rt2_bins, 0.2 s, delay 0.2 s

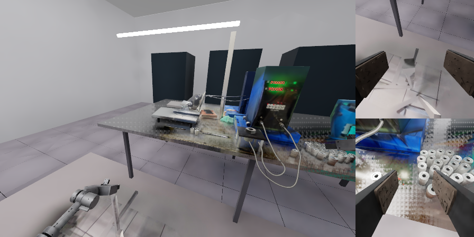R 604 -800 118, 82 -11 -57, -13 -99 0, 48. L 664 428 -273, 73 -2 -68, 1 -100 4, 78. Base. Camera 70 0 445, 94 0 -34, 1 -100 2

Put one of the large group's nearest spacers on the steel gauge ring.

0 119 117 114 128 130 121 100 128 128 128 128 128 128 1 128 128 128
